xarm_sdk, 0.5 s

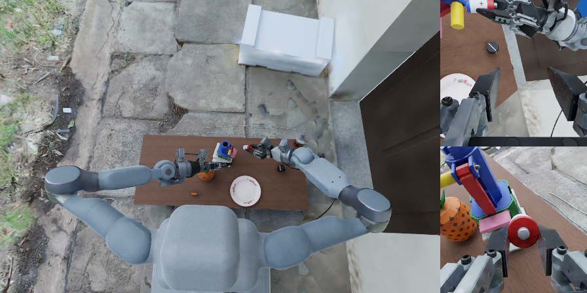R 459 -167 328, 31 77 -55, 84 -50 -22, 26. L 343 -58 435, 23 -88 -41, -22 -46 86, 47. Camera 70 -38 1529, 31 1 -95, 3 -100 0
right.set_servo_cartesian([459.4, -166.8, 328.1, -158.1, -53.4, 41.5])
right.set_gripper_position(215)
left.set_servo_cartesian([343.3, -58.5, 434.5, 115.3, -17.8, 6.7])
left.set_gripper_position(398)

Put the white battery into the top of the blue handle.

right.set_servo_cartesian([424.3, -146.9, 376.7, -124.6, -64.3, 6.9])
right.set_gripper_position(118)
left.set_servo_cartesian([373.8, -40.3, 442.1, 99.2, -6.4, 6.3])
left.set_gripper_position(401)
